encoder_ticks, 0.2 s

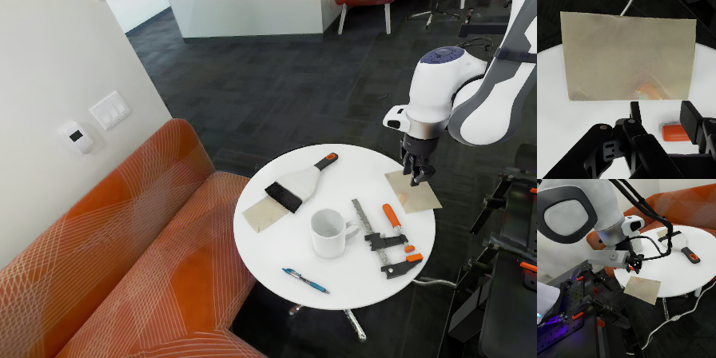R joints -21 25 7 -149 -20 173 -34, 408 -63 93, 0 1 -100, -62 78 1, 42. Camera 354 528 718, 50 -48 -72, -82 -54 -20
1813,2331,2131,352,1826,4015,1658,42

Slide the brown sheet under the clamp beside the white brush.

1790,2325,2142,364,1831,3998,1645,43
